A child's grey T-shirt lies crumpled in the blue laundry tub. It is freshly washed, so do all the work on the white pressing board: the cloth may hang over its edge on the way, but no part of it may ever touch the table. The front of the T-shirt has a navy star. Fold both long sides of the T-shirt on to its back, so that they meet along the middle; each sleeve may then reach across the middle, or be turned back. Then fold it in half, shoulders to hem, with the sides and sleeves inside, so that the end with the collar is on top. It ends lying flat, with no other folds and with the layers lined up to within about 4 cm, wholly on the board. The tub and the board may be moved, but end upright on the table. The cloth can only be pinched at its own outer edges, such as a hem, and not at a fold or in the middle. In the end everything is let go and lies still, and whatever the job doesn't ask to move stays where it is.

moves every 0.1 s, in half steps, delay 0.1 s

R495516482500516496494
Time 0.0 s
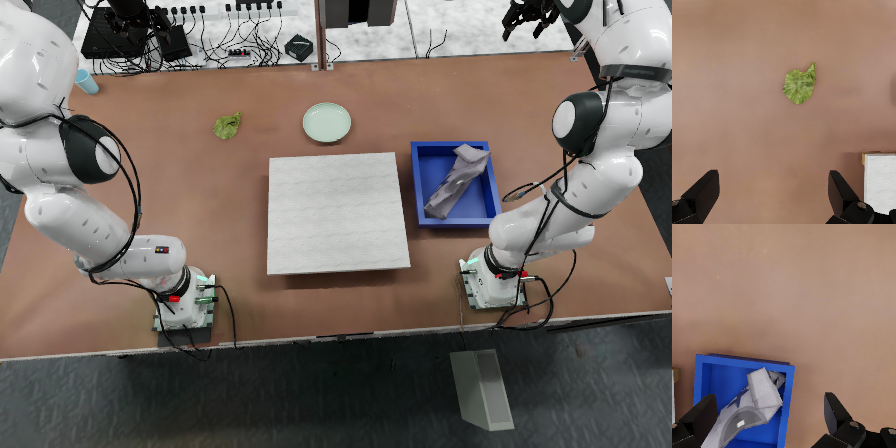C568 R637687472499600500599501514090e634634356 L373678459500600505600500501090e371633339

R490534463500530494494
R487546447501542490487
R484550431501548486493
R483548421503550486487
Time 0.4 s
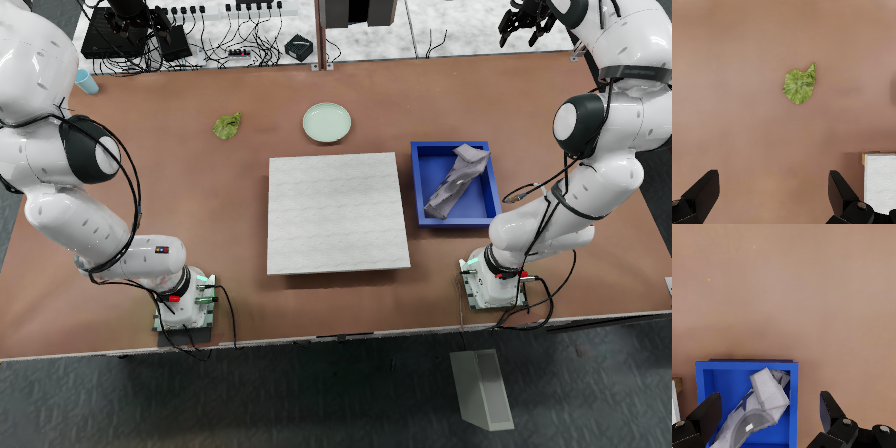C568 R635694468501600497600498497078e633633352 L373678459500600505600500501090e371633339

R485546417503552486494
R487546415505552484488
R489548417505552484493
R489548419505552484487
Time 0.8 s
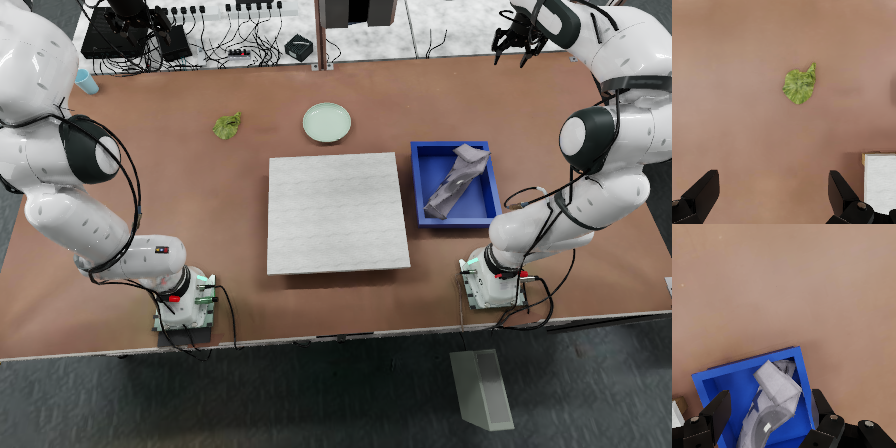C568 R632702459507600495595492471066e633631344 L373678459500600505600500501090e371633339

R489548421505550486493
R491548423505550486488
R492548427505550484493
R494546430505552484488
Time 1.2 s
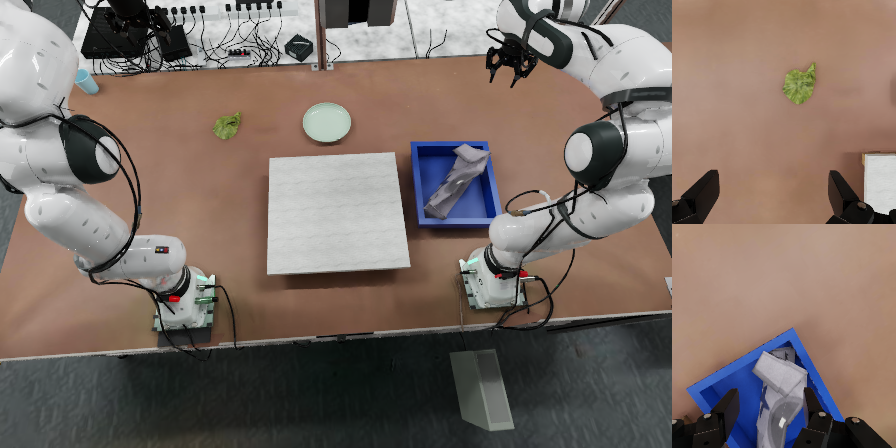C568 R630709450511599492586487451056e632630337 L373678459500600505600500501090e371633339

R494546434505552484493
R496544440505552484488
R499542444507552484493
R499550444507548484490
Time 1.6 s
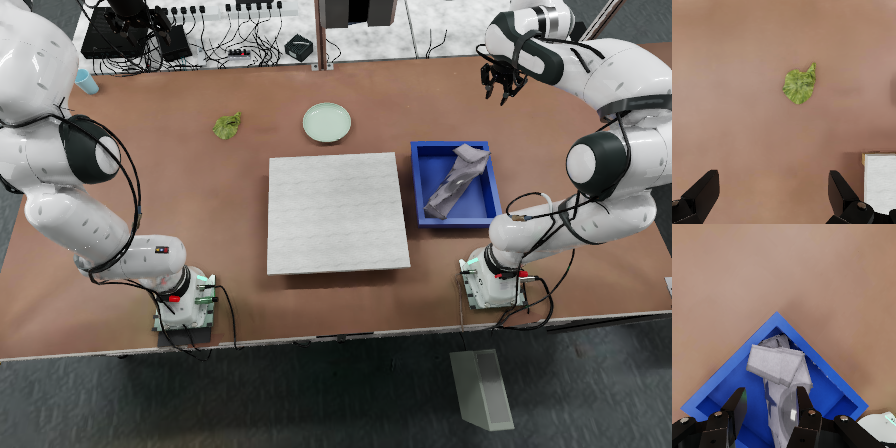C568 R626719441516598487567480428041e631630332 L373678459500600505600500501090e371633339

R502560440505546486500
R505542454505532488500
R508550458505524490500
R508556462504522492500
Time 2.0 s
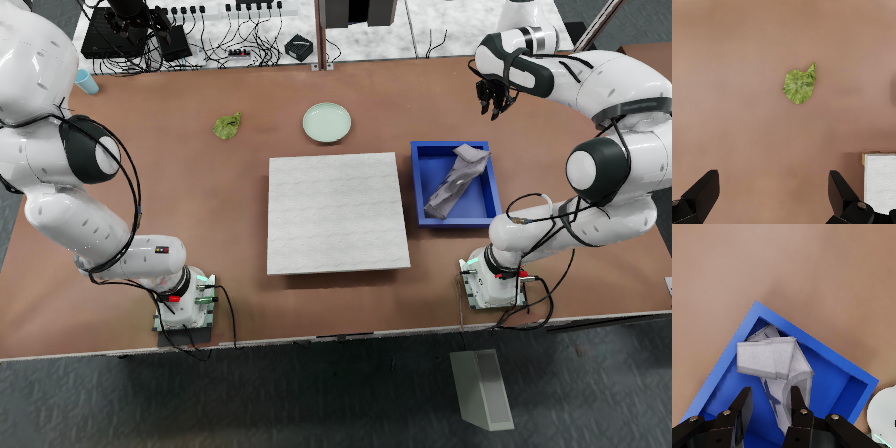C568 R624728434518597483552477418036e631629330 L373678459500600505600500501090e371633339

R508564462504522492500
R508550468504518494500
R507544476504516494500
R507536482504514494500
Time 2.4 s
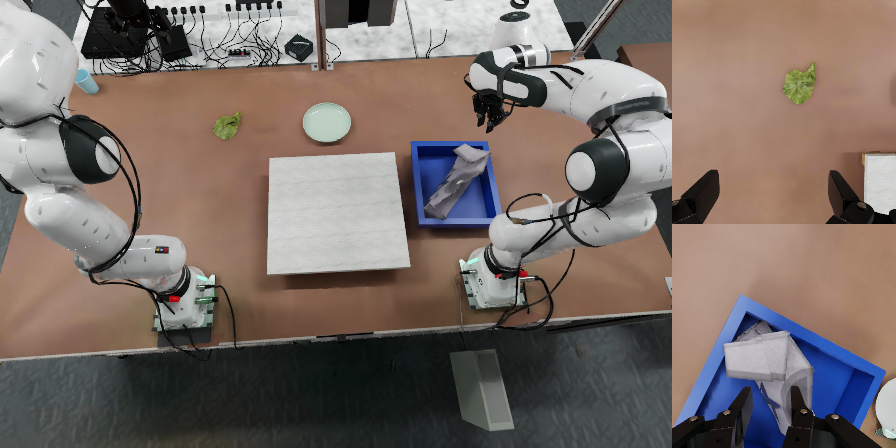C568 R624737430518597482545475414036e630629330 L373678459500600505600500501090e371633339

R507534486504514494500
R507532490504512496500
R506528494504512496500
R508524496502510496500
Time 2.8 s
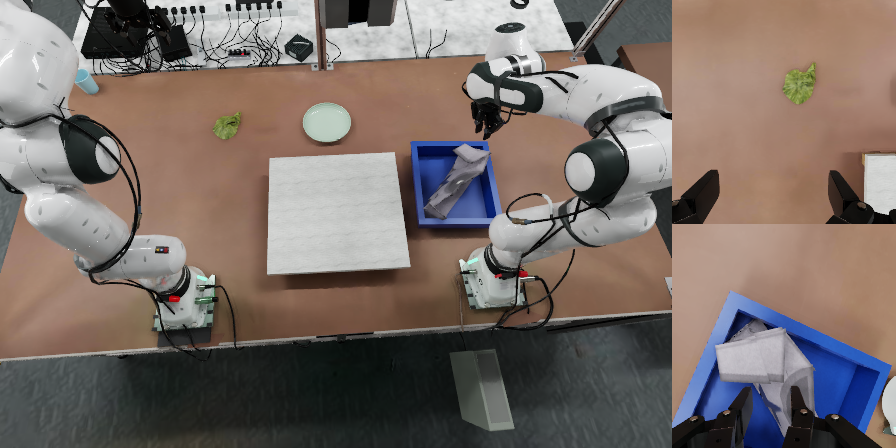C568 R624742428518596481541475412036e630630330 L373678459500600505600500501090e371633339

R506522498502510496500
R506522500502508496500
R506522500502508496500
R506522500502508496500
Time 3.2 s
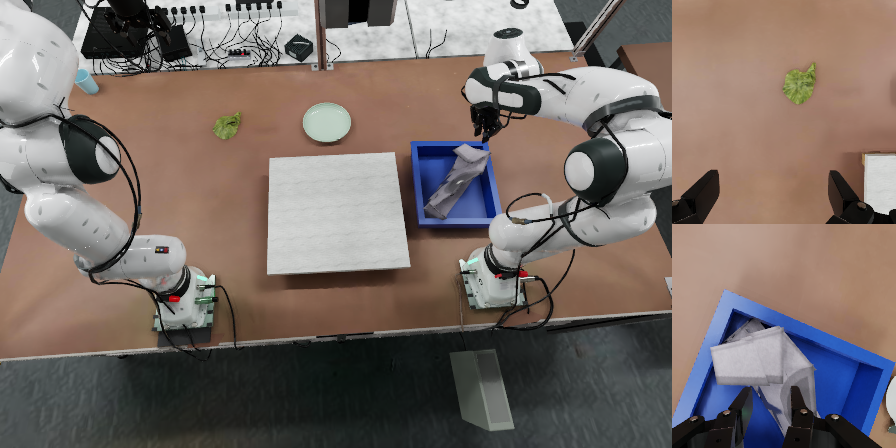C568 R624745427518596481538475411036e630630331 L373678459500600505600500501090e371633339

R506516502502508496500
R506510504502506498500
R508506504
R508502504
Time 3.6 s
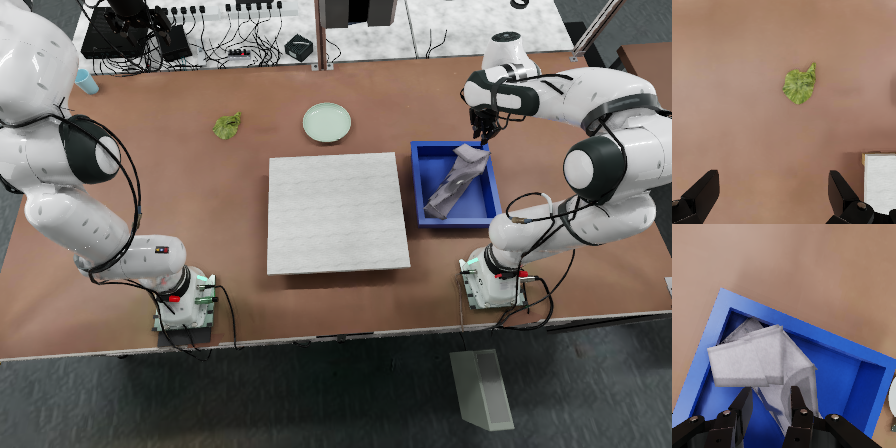C568 R624747426518596480536474410036e630630332 L373678459500600505600500501090e371633339

R506502504
R506502504
R506502504
R504502502
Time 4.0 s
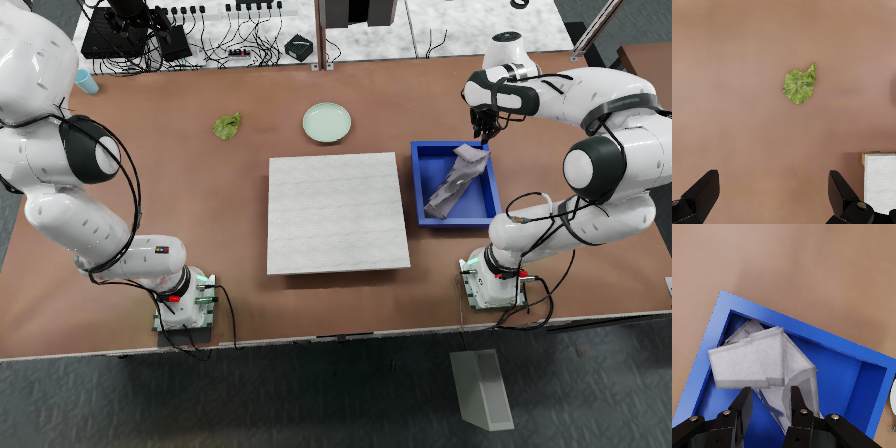C568 R624747427518596480535475410036e630630332 L373678459500600505600500501090e371633339

hold
hold
hold
hold
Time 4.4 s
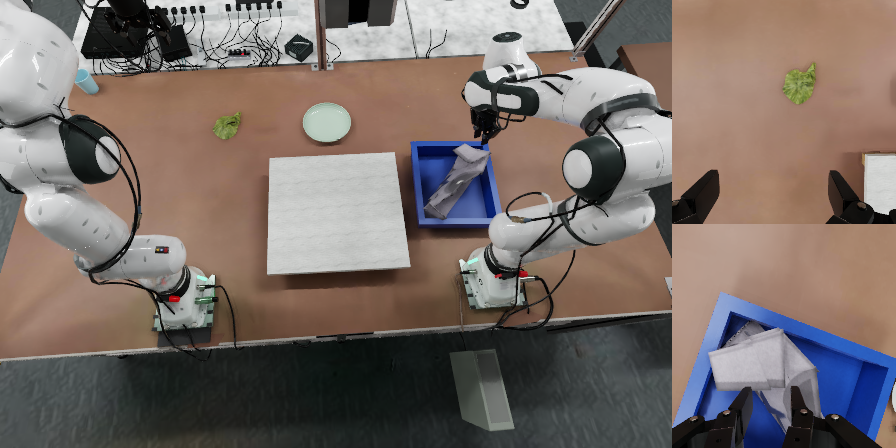C568 R624747427519596481535475409036e630630332 L373678459500600505600500501090e371633339

R506528492500498498500
R511558485
R513564483500496498500
R513572479
R515570481
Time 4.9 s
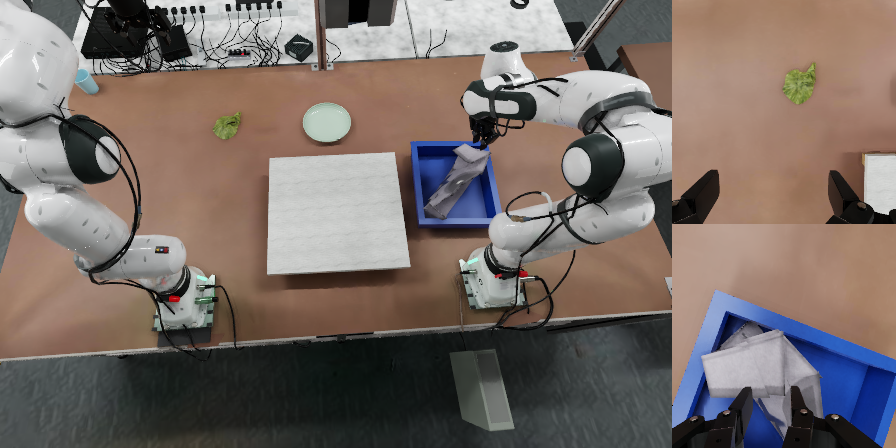C568 R626756425519596481536475410036e630630334 L373678459500600505600500501090e371633339

R515562485
R515556487
R513546491
R510538493
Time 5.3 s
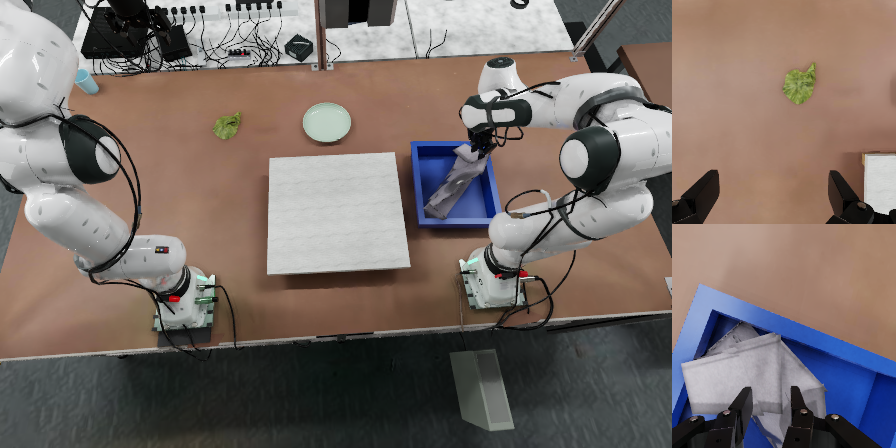C568 R627764423519596481536475410036e630630337 L373678459500600505600500501090e371633339

R508528494
R508520496
R508512498
R506506498
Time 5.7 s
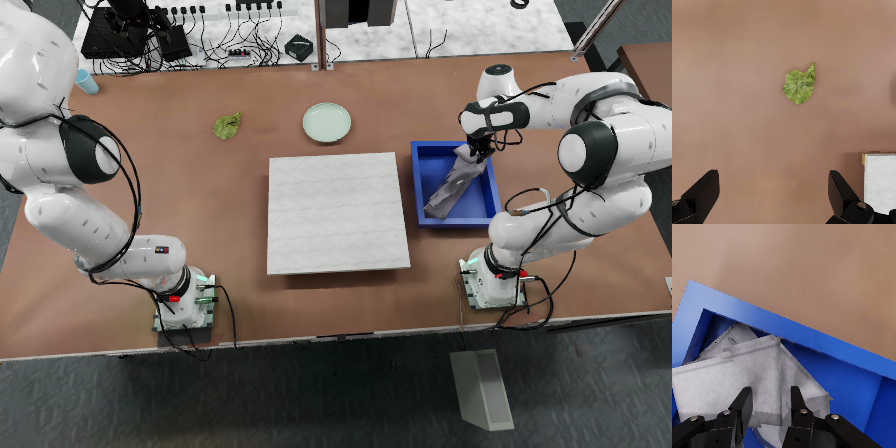C568 R628769422519596481536475410036e630630340 L373678459500600505600500501090e371633339

R506502500500500498464
R506500500500500498464
R504500500500500498465
R504500500500500498481
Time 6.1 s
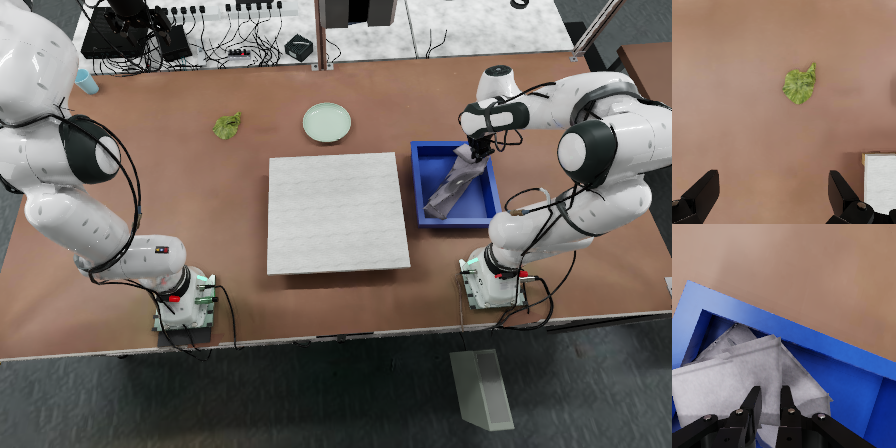C568 R628769422520596481536475410019e630630340 L373678459500600505600500501090e371633339

R504500500500500498483
R502500500500500500486
R502500498500500500486
R500500498500500500486
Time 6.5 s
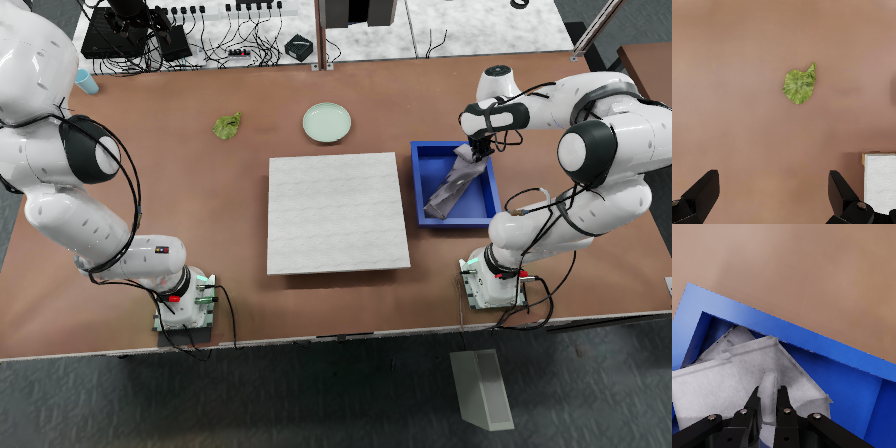C568 R629769422520596481536475410015e630630340 L373678459500600505600500501090e371633339

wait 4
R491462512
R483426523
R474388533
R464362536
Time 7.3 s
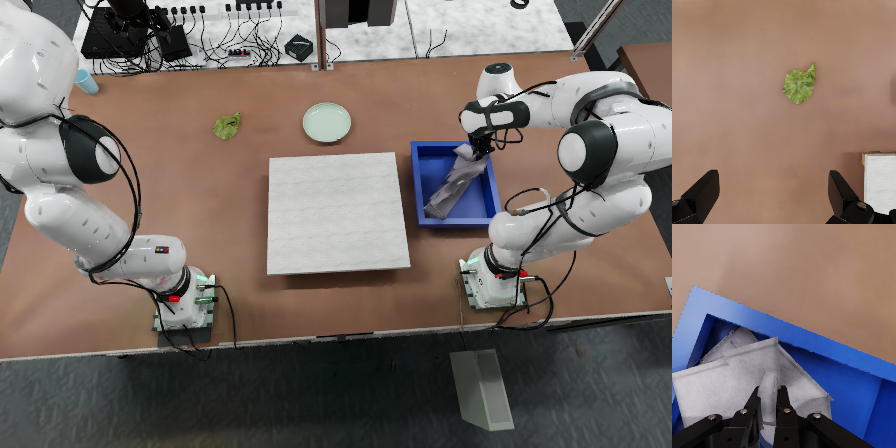C568 R629765425521596481535475410015e630630339 L373678459500600505600500501090e371633339

R465388522
R467426508
R474462494498498506490
R479482489496498506490
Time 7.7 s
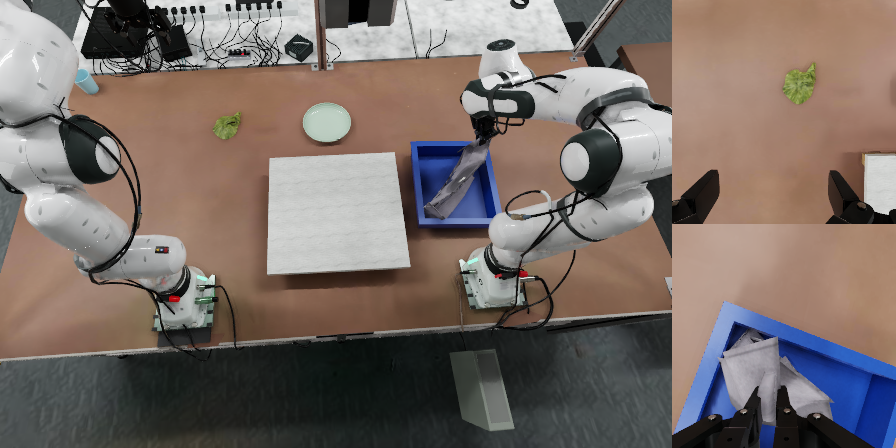C568 R627753429523596483535476410014e629630335 L373678459500600505600500501090e371633339

R479484489496498506490
R479484489496498506490
R480484493498498506490
R488486495
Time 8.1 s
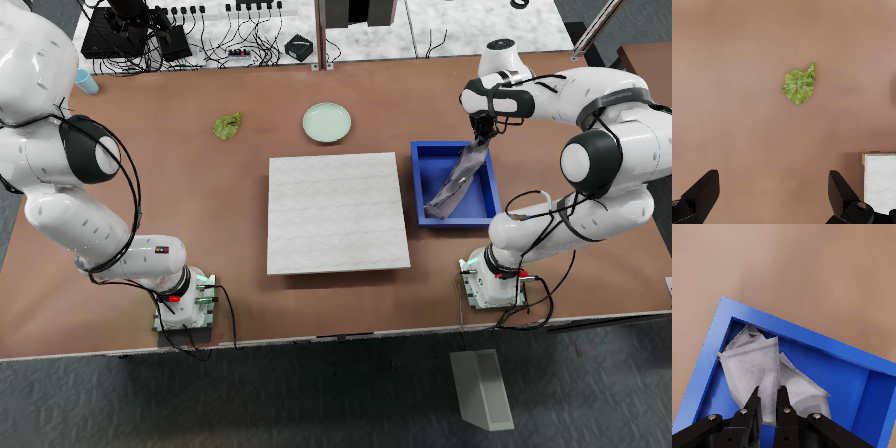C568 R625752428521596481535475410014e629630335 L373678459500600505600500501090e371633339

R494488498
R500492498
hold
hold
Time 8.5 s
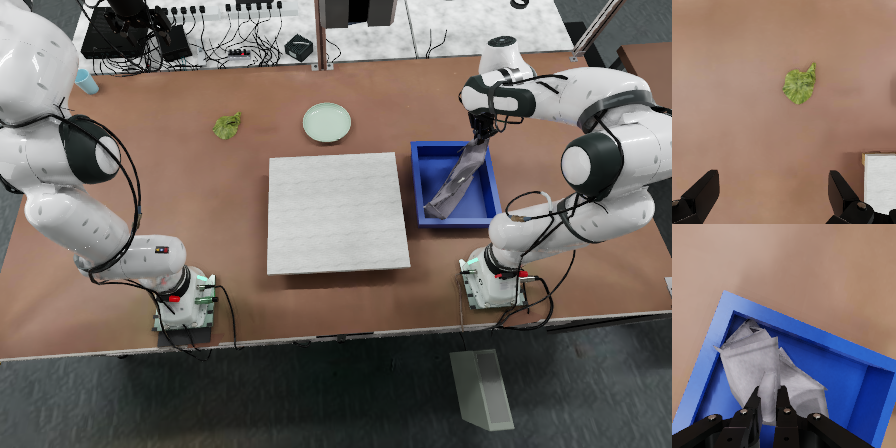C568 R624750428520596482536475410014e629630334 L373678459500600505600500501090e371633339

R500504498
R500504498
R500504498
R500504498
R500504498
R500504498
R500504498
R500504500
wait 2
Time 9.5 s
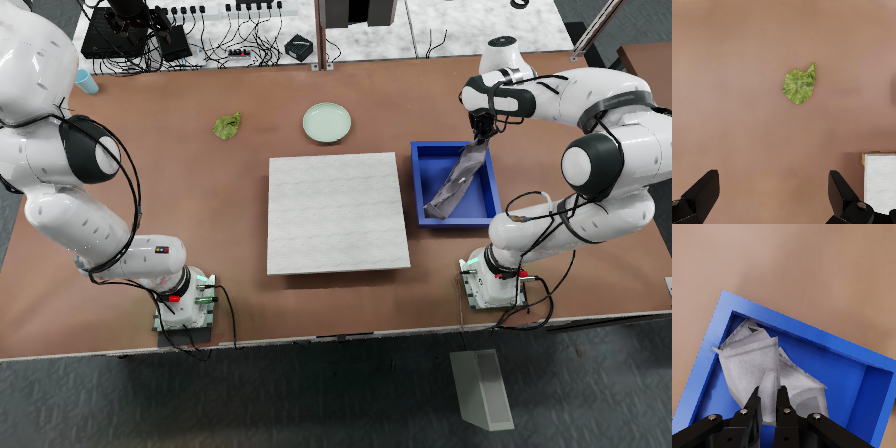C568 R624750427520596481536475410014e629630333 L373678459500600505600500501090e371633339

hold
R498490496498486502490 L529504490504508496500
R499478490496472506490 L557508479509514490500
R499476488496472506490 L561508478511516491500
R499464482496468508490 L572508464513518489500
R499458478495464510490 L579506455515522487500
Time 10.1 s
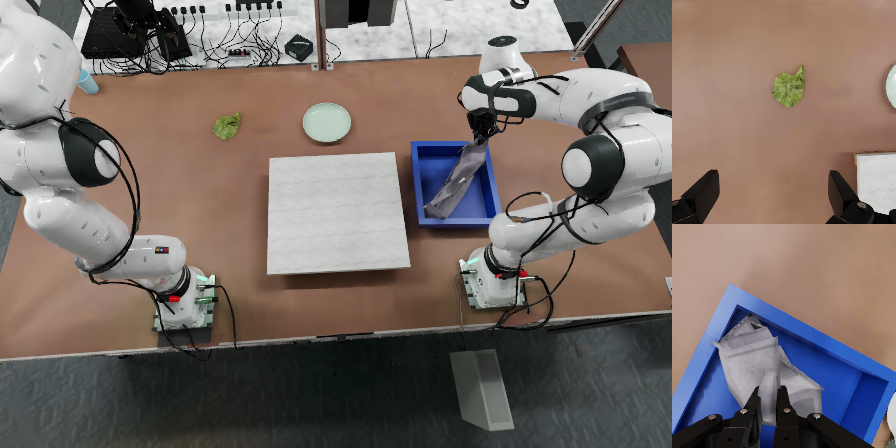C568 R624749426520596482548474417014e629630332 L380679459504600508600496496090e372632336

R499462480498468508490 L565504458513518489500
R501460478497466510490 L569506454515520489500
R500460474495462510490 L575508452515522487500
R501466476495468510490 L564508460513518489500
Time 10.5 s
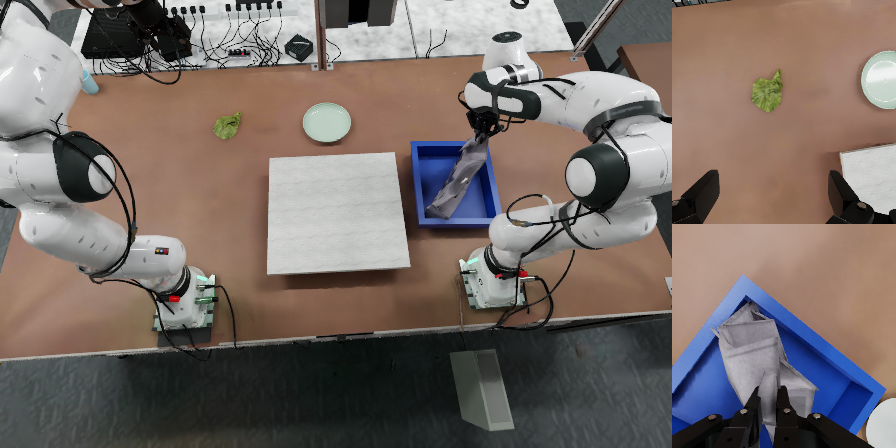C568 R623744424519597483564475428014e630630327 L391680455511599513599491486090e373630328

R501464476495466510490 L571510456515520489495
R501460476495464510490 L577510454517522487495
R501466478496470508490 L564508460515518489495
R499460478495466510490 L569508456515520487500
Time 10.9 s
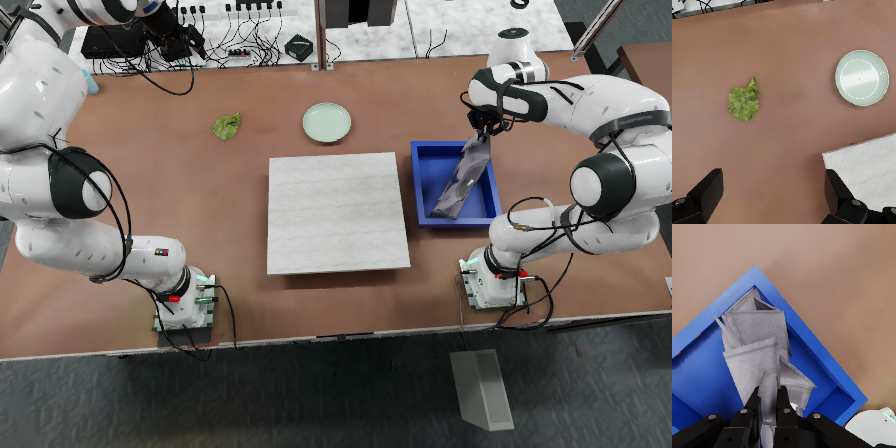C568 R623739422517597483577476441014e631630322 L402682451518597518596487477085e373629321

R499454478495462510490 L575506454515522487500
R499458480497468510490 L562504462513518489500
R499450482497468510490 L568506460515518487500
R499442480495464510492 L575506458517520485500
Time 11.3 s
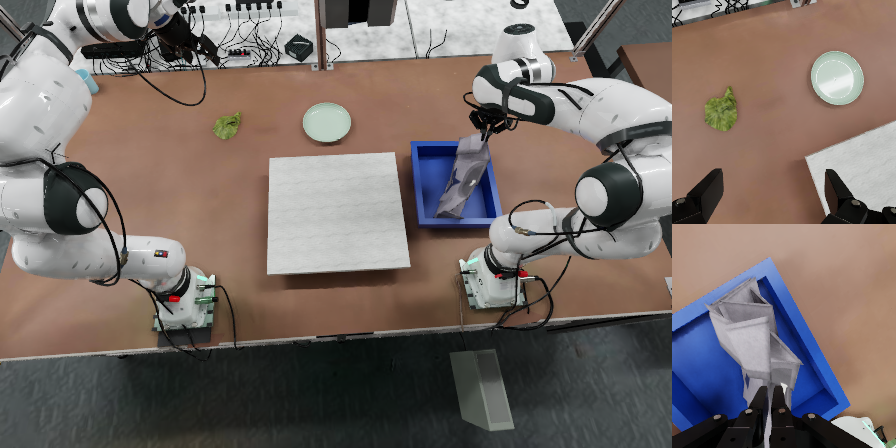C568 R623734419516597484587478456000e633630318 L412683447525595521593483468085e373629314

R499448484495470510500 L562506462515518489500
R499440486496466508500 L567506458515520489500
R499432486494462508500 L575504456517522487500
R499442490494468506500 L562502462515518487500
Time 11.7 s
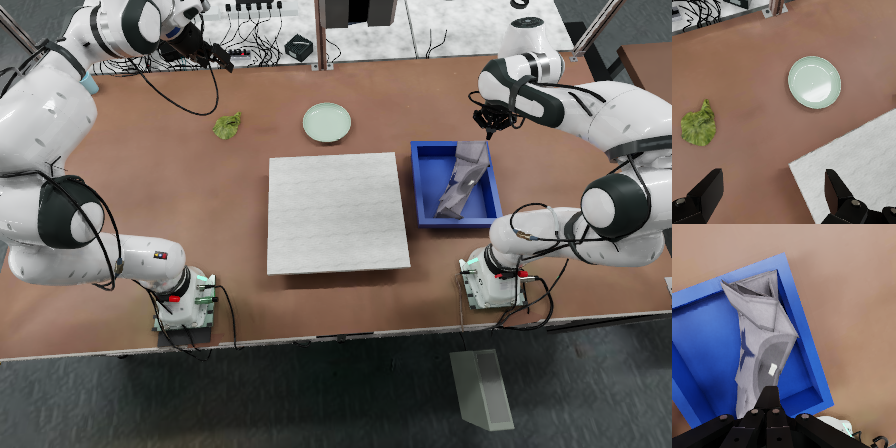C568 R622727416515598484595481474000e634631313 L423684443532591524588480458085e373629310

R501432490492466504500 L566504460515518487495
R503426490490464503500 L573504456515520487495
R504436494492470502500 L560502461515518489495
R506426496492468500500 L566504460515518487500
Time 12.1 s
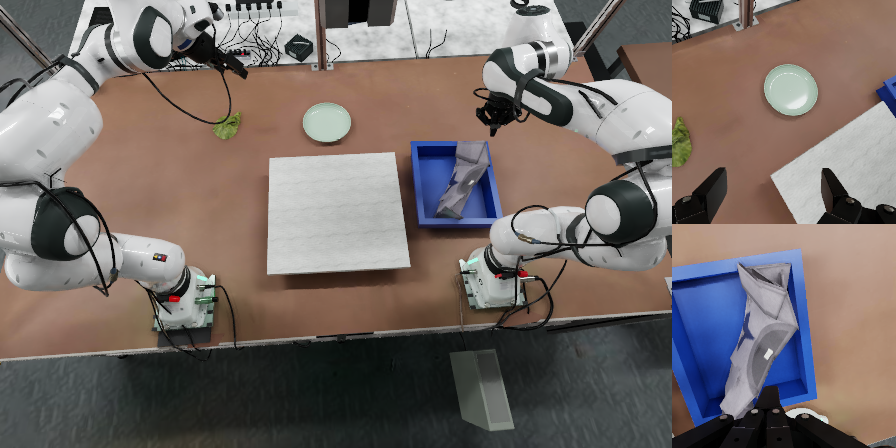C568 R621719413515597482598483492000e635632311 L434686439540588526583478449080e372629306

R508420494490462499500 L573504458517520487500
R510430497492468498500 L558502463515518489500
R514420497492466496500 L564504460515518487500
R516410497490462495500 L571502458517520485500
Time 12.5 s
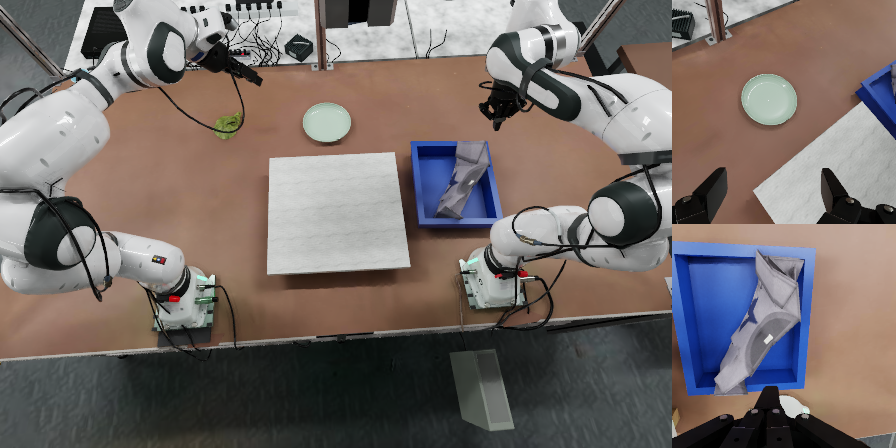C568 R620709411516597480598486510000e636632311 L444687436547584528577477440080e372629304

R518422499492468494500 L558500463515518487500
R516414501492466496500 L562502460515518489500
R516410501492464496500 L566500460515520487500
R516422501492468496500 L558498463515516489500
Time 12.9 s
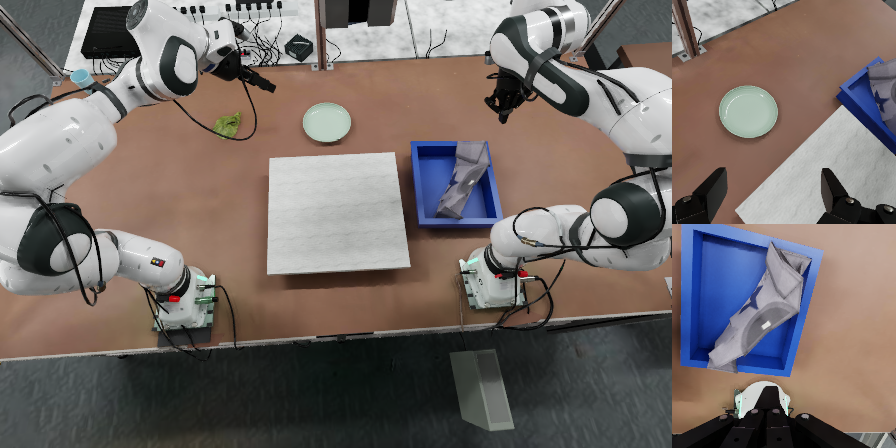C568 R620699409519596479596487526000e637632311 L453688432554580528570476433080e371630303

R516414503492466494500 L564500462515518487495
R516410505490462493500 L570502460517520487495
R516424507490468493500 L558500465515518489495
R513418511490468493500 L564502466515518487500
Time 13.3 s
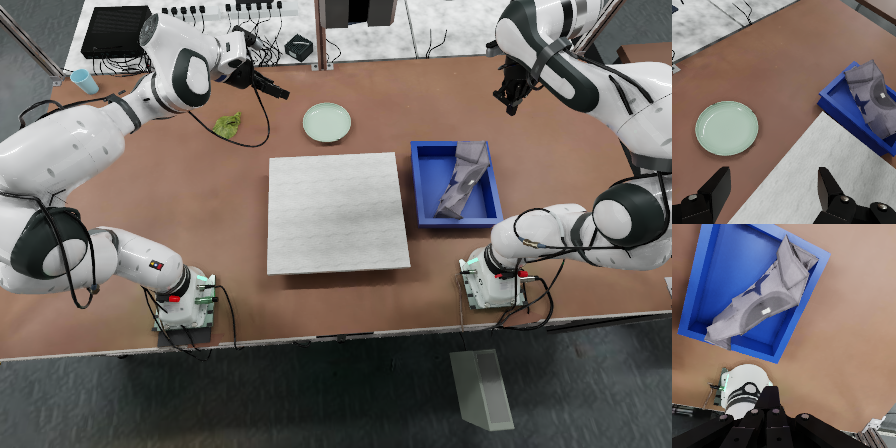C568 R620688407522595479589489544000e638632312 L464689428561575527562477425075e370630303

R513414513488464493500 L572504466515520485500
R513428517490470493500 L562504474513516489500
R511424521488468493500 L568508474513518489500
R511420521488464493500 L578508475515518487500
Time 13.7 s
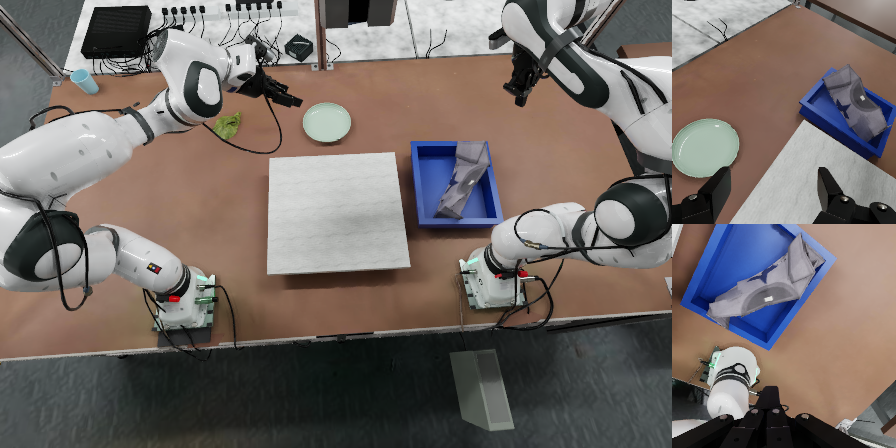C568 R620677405526594480579491560000e638631313 L473690423567569526554478419074e369629304

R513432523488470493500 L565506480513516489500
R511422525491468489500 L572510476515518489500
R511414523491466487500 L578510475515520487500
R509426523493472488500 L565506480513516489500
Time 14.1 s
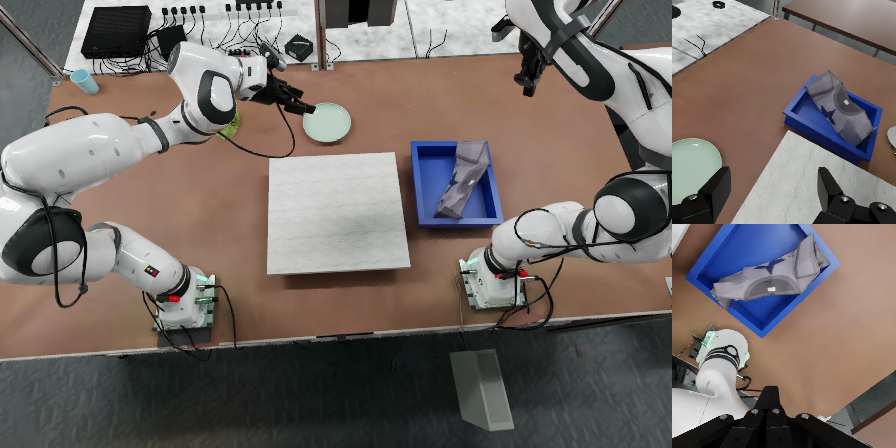C568 R621667404530593480567494574000e638631316 L484691418573564524545481413074e370629307

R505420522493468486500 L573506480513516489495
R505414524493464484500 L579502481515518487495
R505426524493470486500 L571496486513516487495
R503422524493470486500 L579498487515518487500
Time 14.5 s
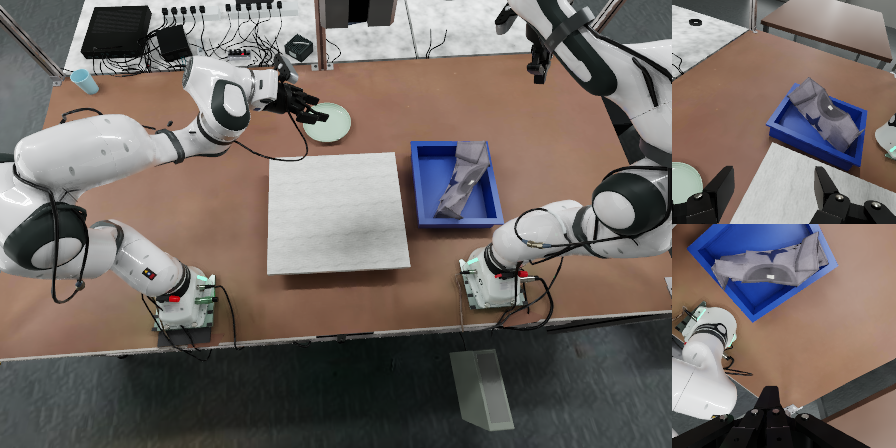C568 R622654404538591484550494587000e637630319 L495693413579557520534484407069e372629311

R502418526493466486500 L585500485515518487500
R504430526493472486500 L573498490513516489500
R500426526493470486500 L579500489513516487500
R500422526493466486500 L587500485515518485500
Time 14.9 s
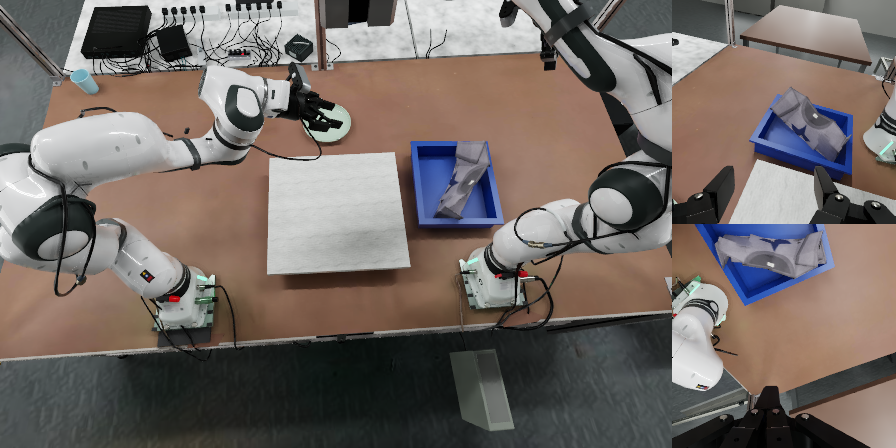C568 R622645404544589489533496594000e635630322 L505694409584552515525488404069e376629315

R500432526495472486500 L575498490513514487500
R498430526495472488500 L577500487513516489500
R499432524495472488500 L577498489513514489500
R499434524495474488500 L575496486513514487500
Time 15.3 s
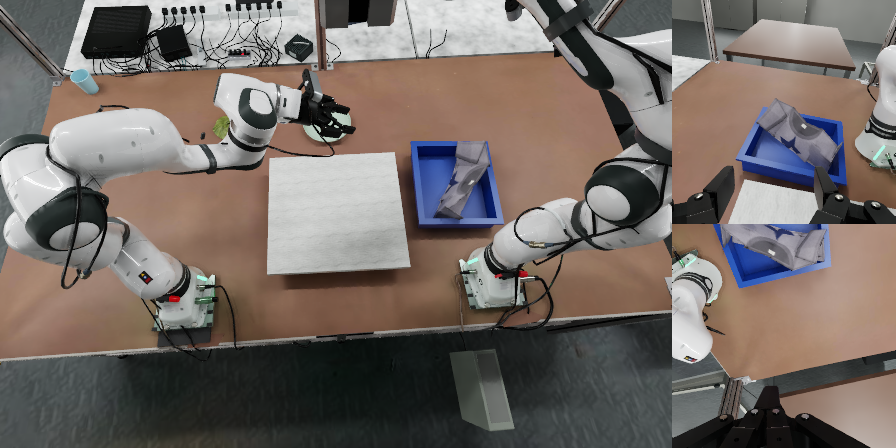C568 R622635404549587495516497599000e634630325 L514696406588546511516493402069e380630320

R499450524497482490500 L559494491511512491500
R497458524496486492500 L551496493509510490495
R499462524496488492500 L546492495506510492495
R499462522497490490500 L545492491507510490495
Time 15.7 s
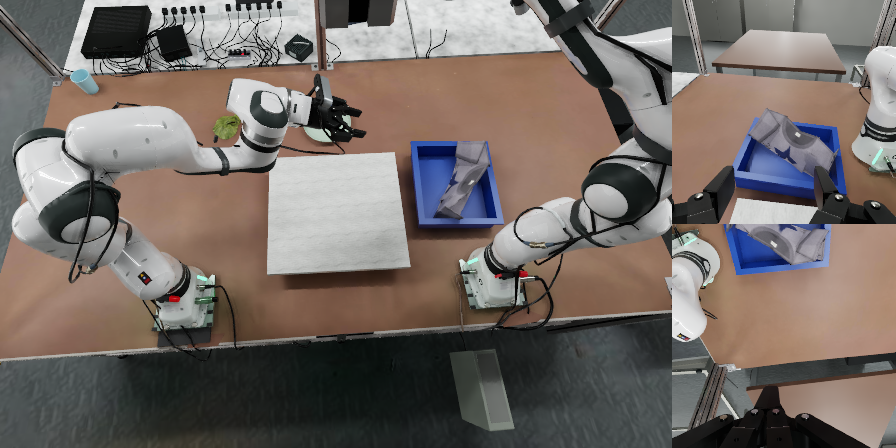C568 R622630405551586498505499600000e633630327 L520697404590544509512496401067e384630323

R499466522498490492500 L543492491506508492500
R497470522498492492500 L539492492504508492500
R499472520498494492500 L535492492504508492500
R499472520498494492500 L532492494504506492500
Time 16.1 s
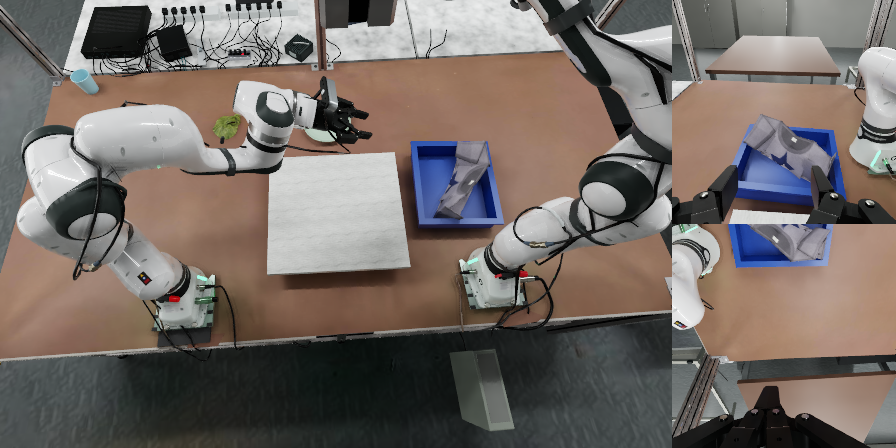C568 R622626405553585501498500600000e631629328 L525697403591541506508499400064e386631325

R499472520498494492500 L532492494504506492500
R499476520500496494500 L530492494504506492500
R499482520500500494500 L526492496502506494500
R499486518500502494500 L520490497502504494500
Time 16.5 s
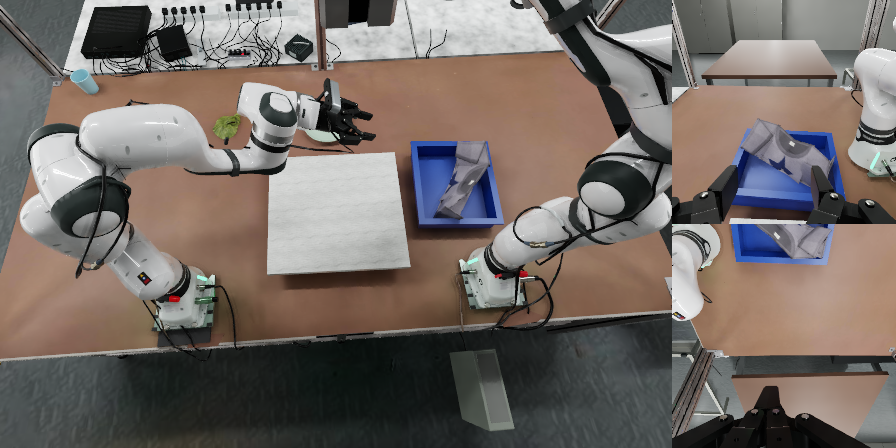C568 R622624405553585503494501600000e631629329 L527697402591540505506500400064e387631325

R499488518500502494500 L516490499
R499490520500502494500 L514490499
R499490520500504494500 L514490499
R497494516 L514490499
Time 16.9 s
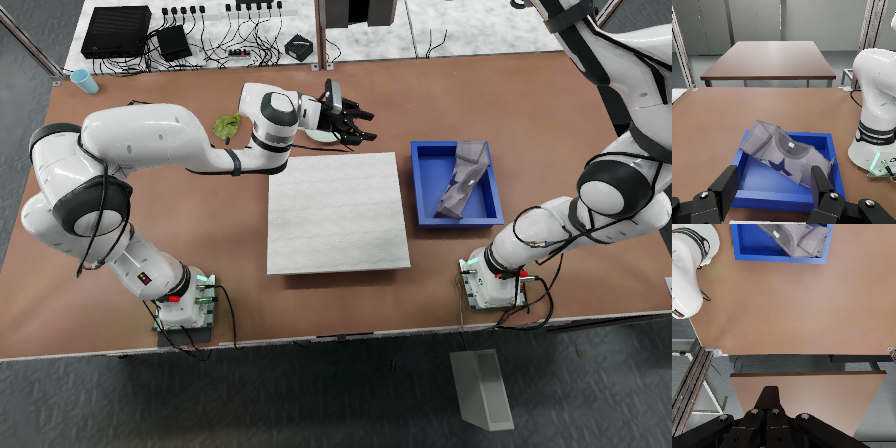C568 R622623406555584503493501600000e630630330 L528697402592539505505500400064e388632326

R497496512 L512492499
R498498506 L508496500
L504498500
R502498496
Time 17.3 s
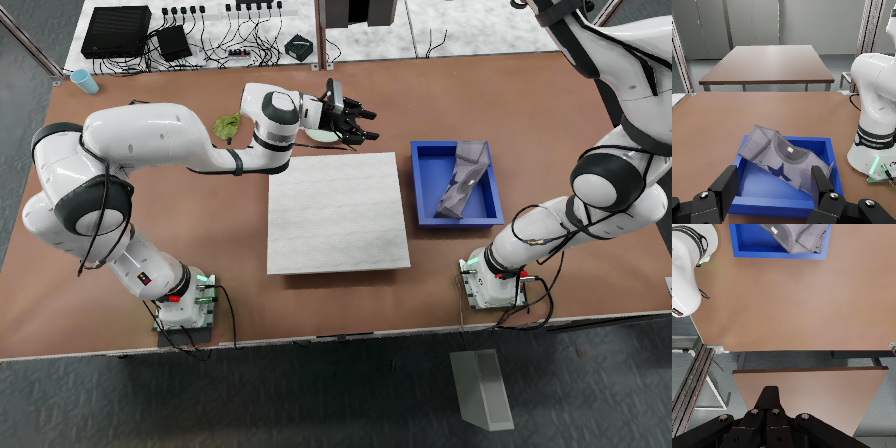C568 R622622408556583502495501600000e629630333 L529696402592538504505501400064e388632326

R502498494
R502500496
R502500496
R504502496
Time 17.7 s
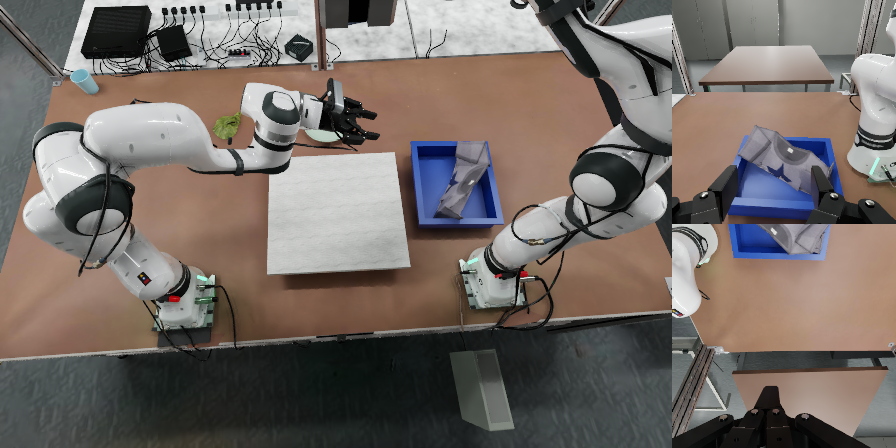C568 R622622408555583502495501600000e628630333 L529696402592538504505501400064e388632327

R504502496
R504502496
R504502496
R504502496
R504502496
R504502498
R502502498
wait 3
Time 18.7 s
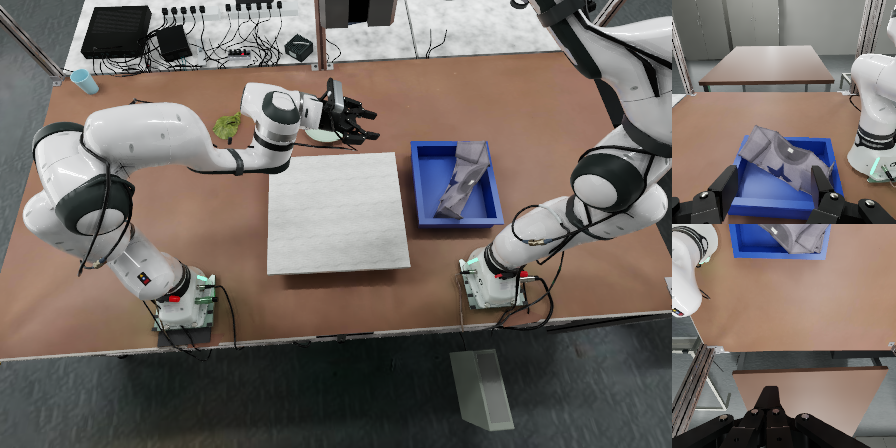C568 R622622407556583502495501600000e629630332 L529696402592538504504501400064e388632327

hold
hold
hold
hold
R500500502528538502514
